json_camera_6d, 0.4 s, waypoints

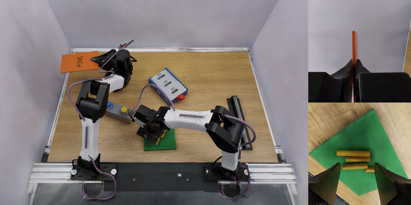R 3 163 989, -24 35 91, 48 -77 42, 60. L -300 -218 1013, -84 -46 27, 2 49 87, 4. Camera 979, -1 -49 -87
{"right": {"position": [0.003, 0.163, 0.989], "rotation": [-0.845, -0.534, -0.015, 0.479, -0.769, 0.424], "gripper": 0.060}, "left": {"position": [-0.300, -0.218, 1.013], "rotation": [0.537, -0.739, 0.407, 0.015, 0.491, 0.871], "gripper": 0.004}}

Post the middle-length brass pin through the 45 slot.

{"right": {"position": [0.003, 0.169, 1.002], "rotation": [-0.845, -0.534, 0.007, 0.487, -0.765, 0.421], "gripper": 0.061}, "left": {"position": [-0.300, -0.218, 1.013], "rotation": [0.537, -0.740, 0.406, 0.015, 0.490, 0.872], "gripper": 0.000}}
